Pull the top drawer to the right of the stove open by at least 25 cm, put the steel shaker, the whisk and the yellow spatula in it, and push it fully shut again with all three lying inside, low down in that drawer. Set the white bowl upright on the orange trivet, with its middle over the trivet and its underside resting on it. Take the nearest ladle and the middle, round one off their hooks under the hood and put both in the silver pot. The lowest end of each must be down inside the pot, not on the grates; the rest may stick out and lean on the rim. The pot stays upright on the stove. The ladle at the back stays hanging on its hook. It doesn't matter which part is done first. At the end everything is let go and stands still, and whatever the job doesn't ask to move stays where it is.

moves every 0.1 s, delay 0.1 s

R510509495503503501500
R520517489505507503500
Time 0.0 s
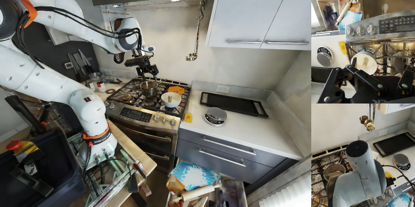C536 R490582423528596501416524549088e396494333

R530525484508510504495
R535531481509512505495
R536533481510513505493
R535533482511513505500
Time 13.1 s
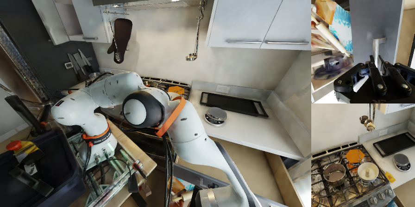C536 R570684304529568567528427562014e494556325

R492501476496498501490
R492501476496498501490
R492501476496498501490
R493501478496498501490
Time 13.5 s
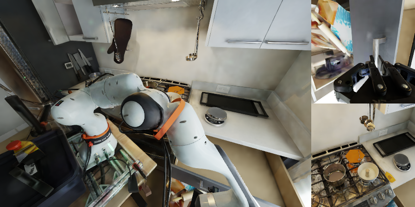C536 R569684301529568567528427562014e493557323

R494501481496498501490
R495501483496498501490
R496501485496498501490
R496501487496498501490
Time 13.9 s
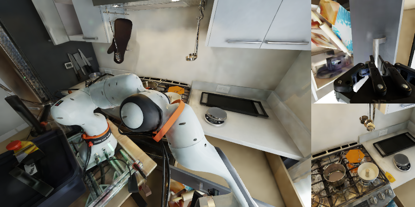C536 R568684299529568567528427562014e493557322

R496501487496498501490
R496501487496498501490
R496501487496498501490
R496501487496498501490
R496501487496498501522
R497501489497498501522
R498500491498499500522
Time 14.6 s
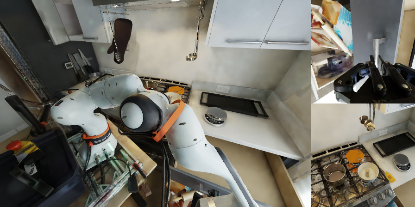C536 R567684297528569567527428564015e493557322

R497501494498499500521
R493485490499499501512
R489469485
R493446496500497501500
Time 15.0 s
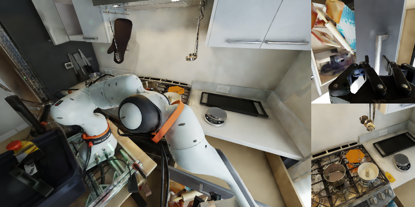C536 R567682292528571565527430565037e492557321

R498426511500497500500
R502426533499493499500
R501434551497489499500
R497452562496485499500
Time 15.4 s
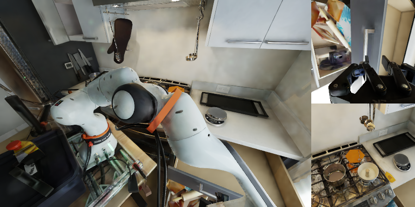C536 R569666290526572564523431568037e491548322

R494466566494483499500
R492477564493482499500
R491482560492482497500
R492483556491481497500
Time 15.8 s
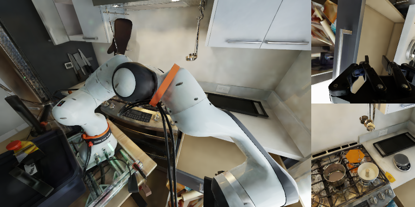C536 R572655306516575564510434574037e490538332

R492482555491481496500
R493481554491481496500
R494480555491481495500
R494480555492481495500
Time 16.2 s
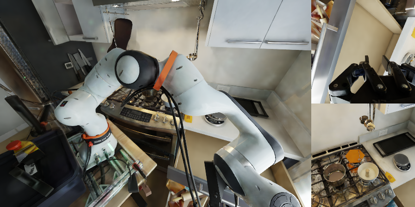C536 R573651320507579560494440580037e490532341

R493480555492480495500
R493481554492480495500
R493482554492480495500
R493483555492480495500
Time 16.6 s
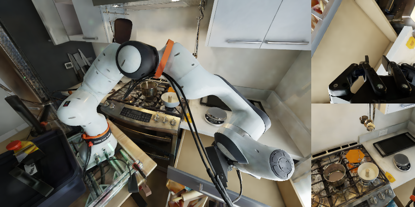C536 R575645334499584554476447582037e488528349

R493484555492480495500
R492485556492481495500
R492487556493481495500
R491489556493481495500
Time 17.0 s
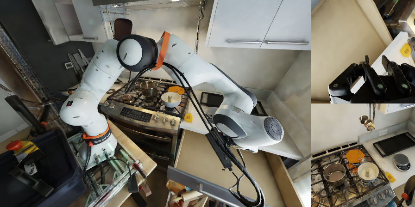C536 R577641348493588546460455580037e485524357

R490491555493481495500
R489494555494482496500
R488495555494482496500
R488498555494482496500
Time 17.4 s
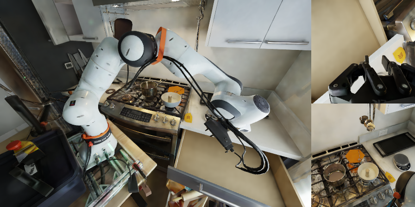C536 R578639363488592538445462574037e483522364

R488499555494483496500
R488501555494483496500
R488502554494484496500
R488504554495485496500
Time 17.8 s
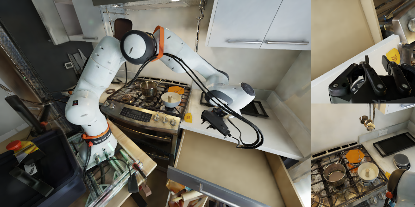C536 R577639377485594531433468567037e481522370

R488506553495486496500
R488508553495486496500
R488510552495487497500
R488512552495488497500
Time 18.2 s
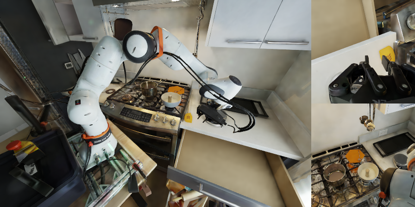C536 R575641392484596524423473558037e479522376

R490514552494488497500
R491516551494488497495
R492517552494488497495
R493517552494489497500
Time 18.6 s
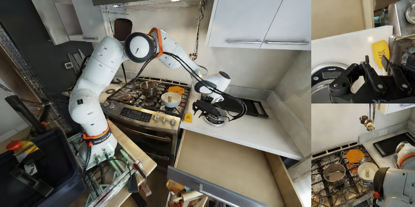C536 R573644406484597518416477549033e478524382

R493517552494489497500
R494517551495489497500
R494515546495490497500
R495514539496492497500
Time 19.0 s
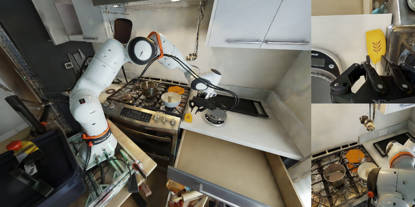C536 R571647420484598512411481541031e478528388

R496512533496493497500
R496510528497494498500
R496508525497495498500
R496507522498496499500
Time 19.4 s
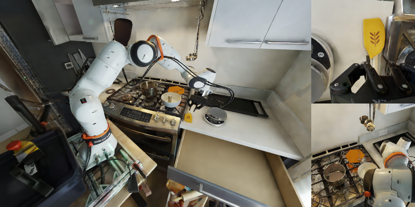C536 R571650428485599508408484535031e478531391

R495506520498496499500
R494506518498496499500
R493506518498497499500
R492505516498497500500
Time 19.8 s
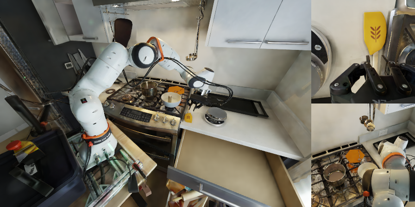C536 R571651431486599506407485533031e478533393

R492505515
R492504515
R492504513
R492503511
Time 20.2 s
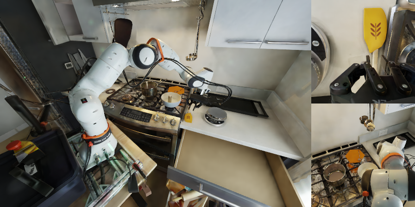C536 R571652433487599506406486532031e478535394

R491502509
R491502509
R490502508
R490502508
R490502508
R490502508
R490502508
R491501508
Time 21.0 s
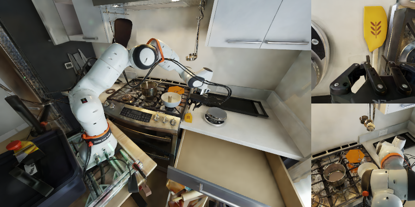C536 R571652434487599505406486531031e478535394

R493501505
R496500502
R497500499
R498500498
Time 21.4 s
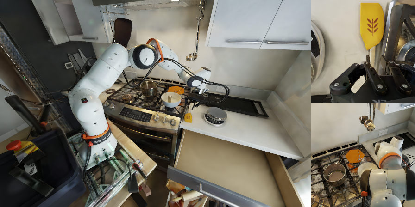C536 R570653436486599504406486531031e478535395

R498500498
R498500498
R498500498
R498500498
R498500498
R499499498
R499499498
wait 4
R500502500500499500500
R500504502
R501505504
R501507506500498500500
R502508508
R504508509
R505509510501497499500
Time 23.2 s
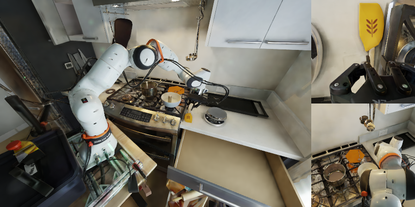C536 R569654436486599504406485530031e478536395

R506510510
R507510509
R507510508
R508511507
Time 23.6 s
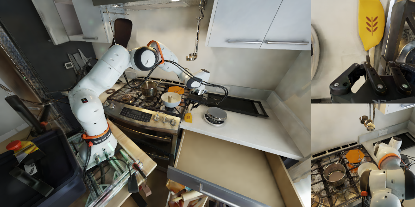C536 R568656437485599503406485529031e478538396

R508511507
R508511506
R509512506
R510511506
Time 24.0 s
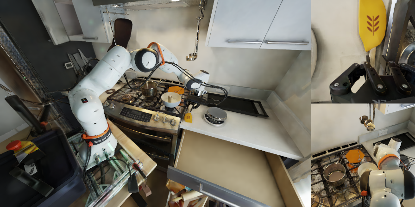C536 R568659438485599503406485529031e479540396

R511512506502498498500
R511512506502498498500
R511511506502499498500
R511512506502499498500
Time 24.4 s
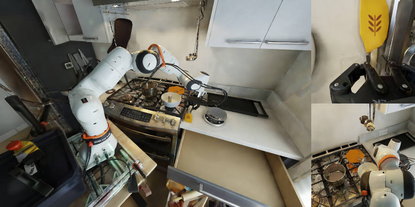C536 R569661437484599502406484529031e480541397

R500500500500500500500
hold
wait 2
R500500500500500500468
R500500500500500500468
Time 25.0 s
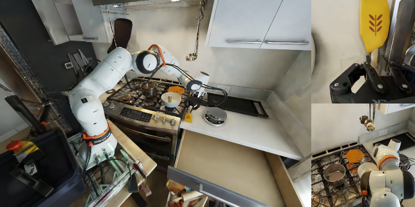C536 R569661437484599502405485529030e480542397

R499500500500500500471
R499500500500500500480
R499500501500500500486
R499500501500500500486
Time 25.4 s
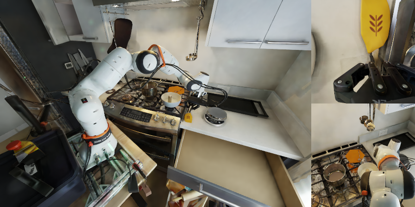C536 R569661437485599502405485529014e480541396

R499500501500500500486
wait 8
R503481495
R506462489
R511447477501503500490
R514438466501507500490
R515450456501512501490
R513466451501516501490
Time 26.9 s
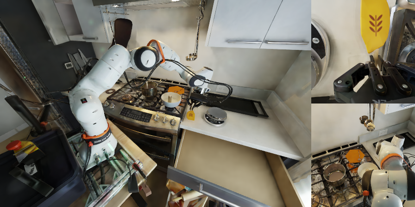C536 R573650432485599502406485532014e479536393

R511484450501518501490
R510495451501520501490
R510499454501521501490
R512499456502522500490
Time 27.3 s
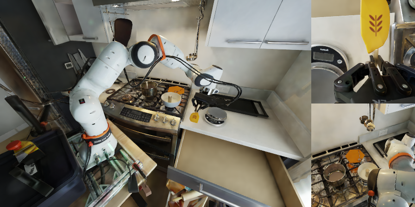C536 R577644417485599503413485547014e480532388

R514497458503522499490
R516496458503522498490
R517495458504523498490
R518496458504523498490
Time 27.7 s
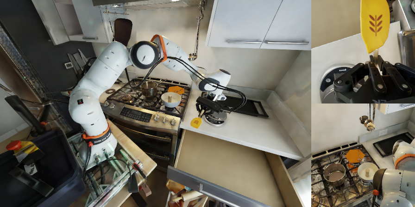C536 R580645402484599504425485564014e482531383

R519496458503523497490
R519496458503523497490
R520497459503523497490
R520498459503522497490
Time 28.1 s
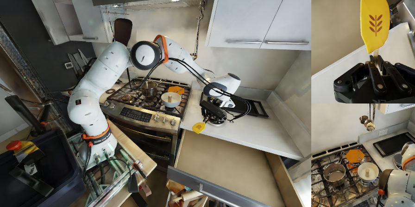C536 R584645388486599508440485579015e484531378

R522499458503522497490
R523501457502522497490
R524504457502523497490
R526507457502523497490
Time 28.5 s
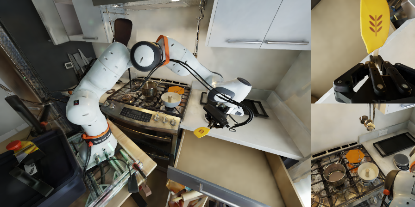C536 R588644374488599511458485590015e486531373

R528513459501523496490
R530517459501523496490
R530524463501523496490
R530530466501522496490
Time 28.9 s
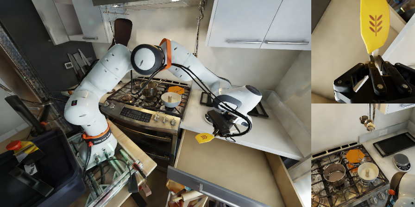C536 R591647361491599513479485597015e489533368

R529537472501520497490
R529542476500518497490
R527546484500516496490
R526549490501514496490
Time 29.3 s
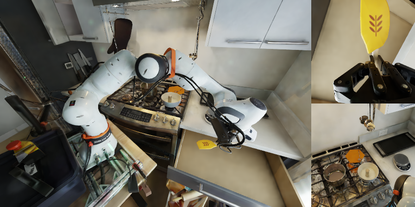C536 R594657352493599514499486599015e493541365

R524551495501513496490
R523551497502512496490
R523551497502511496490
R523551497502511496490
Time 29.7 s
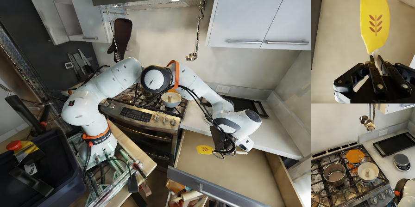C536 R596672350495599514511487599015e496551363

R522550497502510496490
R522551498502509495490
R520549499502506495490
R519544500502504495490
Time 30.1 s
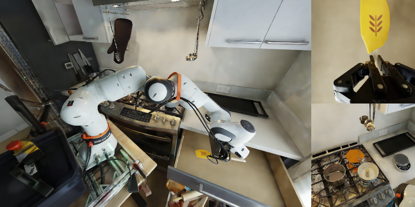C536 R598686349496599514519487597015e499562361

R518537501502503496490
R518530501502502496490
R517524501502501496490
R516520501502501496490
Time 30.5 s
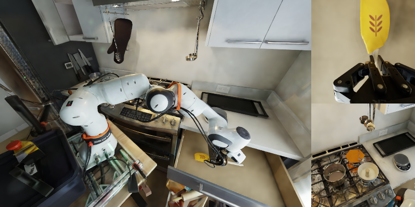C536 R598697349496599514521487597015e499572359

R514517501502501496490
R513514501502501496490
R512513501502501496490
R512512500502501496490
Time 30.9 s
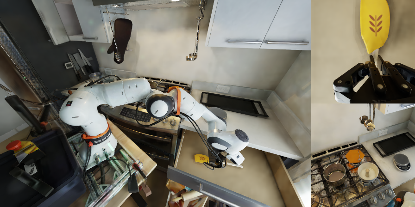C536 R599702349497599514521487597015e499578357

R512511500501501497490
R512509500501501497490
R511508500501501497490
R509506500501500497490
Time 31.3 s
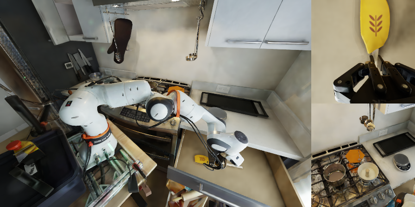C536 R600704349498599514522487597015e499581356

R509505500
R509503500
R508503500
R508503500
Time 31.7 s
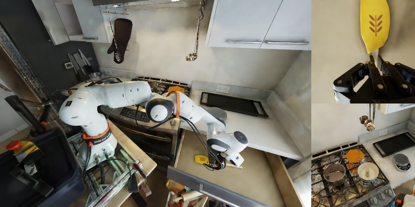C536 R600705349498599514522487597015e499582356

R507503499
R507502499
R507502499
R507502500
R507502500
R507502500
R507502500
R507502500
R506503500
R504502500
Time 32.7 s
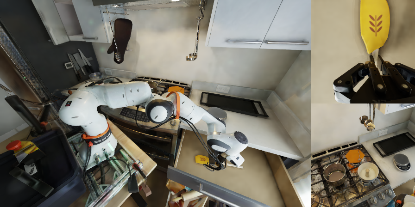C536 R601705349499599514521486597015e498583356

R503502501
R503501502
R503500502
R502500502
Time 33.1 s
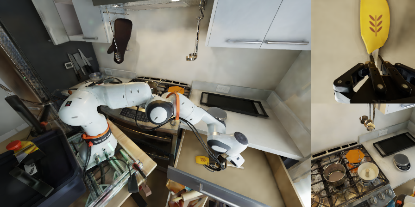C536 R602705348499599514521486597015e498584355

R502500501
R502500501
R502500501
R502501502
R501501502
R501501502
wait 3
R502500501501501499522
R501500501501501499522
R501499501501500500522
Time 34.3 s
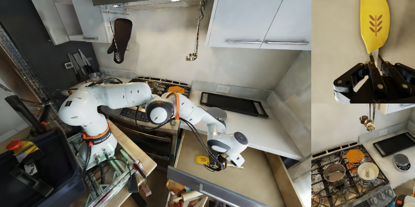C536 R602705349500599515521486597018e498584355

R500499501501500500514
R499479501500499500506
R498459502500497501500
R495435503498491503500
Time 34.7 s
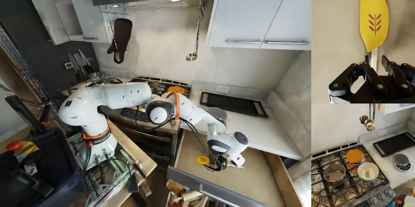C536 R603704349501599515522485597036e498582355

R489418504496486505500
R480408506494481508500
R475431505494485508500
R470433504494484509500
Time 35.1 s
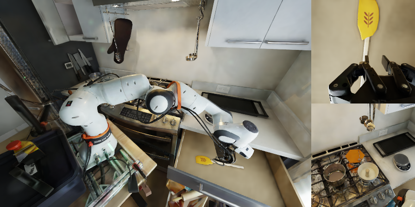C536 R607684350500599513511487599036e499570358

R462436507493481510500
R457431511491478510500
R450428522490476511500
R455446519493482509500
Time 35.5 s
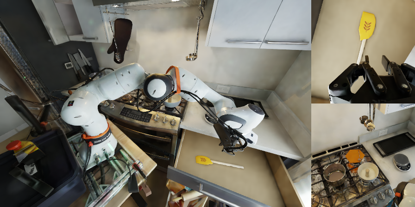C536 R604666354494600506494494600036e497556363

R449449523493481509500
R447460520493482509506
R444464520493482509506
R444467523493483508507
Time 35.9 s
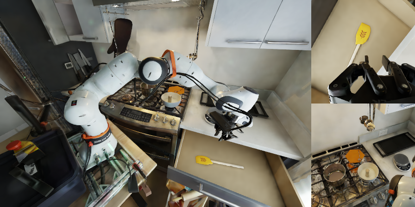C536 R596652363488599498476499597040e492543371

R444468524494483508500
R444470524494484507500
R445470523494484507500
R445470522494484507500
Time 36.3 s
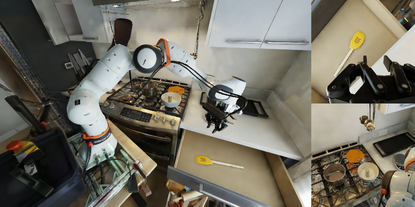C536 R586646373485598490462503592045e486533377

R446471521494484507500
R446471521494484507506
R447471521494484507506
R448471521494484507507
